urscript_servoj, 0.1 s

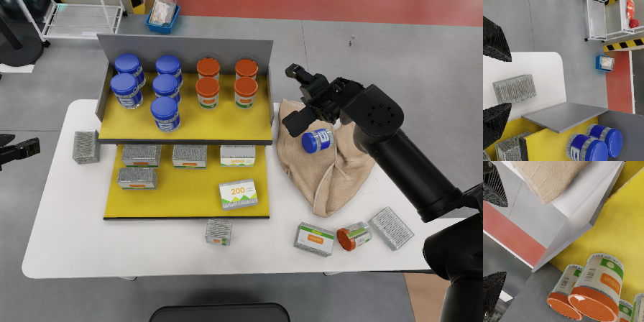R joints -65 -42 62 -76 44 -5 41, 720 -211 215, 74 21 -65, 42 60 68, 81. L joints -14 103 -27 -108 100 22 5, 513 472 237, 72 -9 -69, -13 -99 -1, 55. Camera 149 -2 866, 44 -6 -89, -2 -100 6
servoj([-1.1331, -0.7301, 1.0903, -1.3244, 0.7732, -0.0925, 0.7134]) # right
rq_move(36) # right
servoj([-0.2508, 1.7941, -0.4724, -1.8768, 1.7472, 0.3852, 0.0850]) # left
rq_move(107) # left

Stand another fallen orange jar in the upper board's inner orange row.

servoj([-1.0621, -0.7276, 1.0081, -1.2530, 0.6959, -0.0451, 0.6385]) # right
rq_move(33) # right
